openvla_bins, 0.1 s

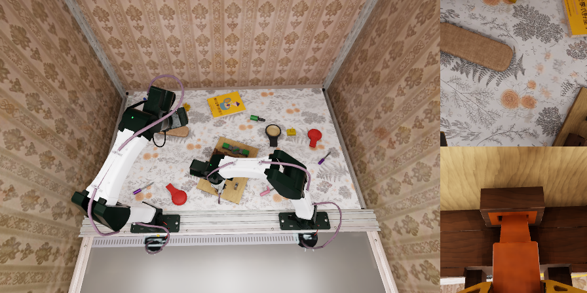R 32 80 964, 26 -16 95, -93 -31 20, 24. L -181 -101 806, 4 -18 98, 97 -24 -8, 78. Camera 958, -3 -49 -87

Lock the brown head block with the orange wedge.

128 129 130 128 128 128 58 128 128 128 128 128 128 215
